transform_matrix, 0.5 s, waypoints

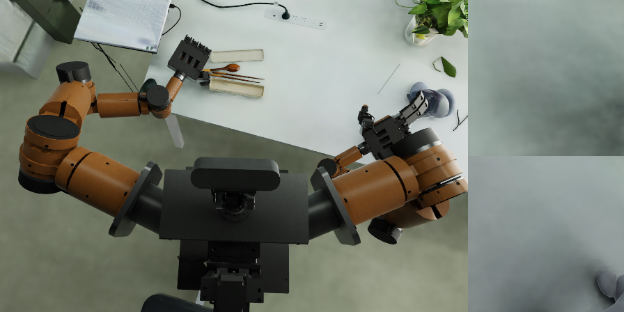R 336 -550 117, 78 0 -62, 0 100 0, 150, tips -94 -46 167, -184 -207 115, -160 -231 112, -38 -91 42, -19 -109 35. L 557 167 18, 12 2 -99, 98 18 13, 36, tips -96 78 145, -94 112 148, -70 129 146, -37 90 42, -19 109 34. Camera -143 -5 1248, 24 1 -97, 3 -100 -1
right matrix: -0.623 0.005 0.782 0.336 0.003 1.000 -0.003 -0.550 -0.782 0.000 -0.623 0.117; gripper: 0.150; thumb: -0.094 -0.046 0.167; index: -0.184 -0.207 0.115; middle: -0.160 -0.231 0.112; ring: -0.038 -0.091 0.042; little: -0.019 -0.109 0.035
left matrix: -0.184 0.975 0.125 0.557 0.983 0.182 0.022 0.167 -0.001 0.127 -0.992 0.018; gripper: 0.036; thumb: -0.096 0.078 0.145; index: -0.094 0.112 0.148; middle: -0.070 0.129 0.146; ring: -0.037 0.090 0.042; little: -0.019 0.109 0.034

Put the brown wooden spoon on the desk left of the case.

right index: -0.184 -0.207 0.116; middle: -0.160 -0.230 0.112; little: -0.019 -0.109 0.034
left matrix: -0.184 0.975 0.125 0.557 0.983 0.181 0.030 0.167 0.007 0.128 -0.992 0.015; gripper: 0.000; thumb: -0.103 0.088 0.134; index: -0.091 0.103 0.133; middle: -0.044 0.074 0.092; ring: -0.037 0.091 0.042
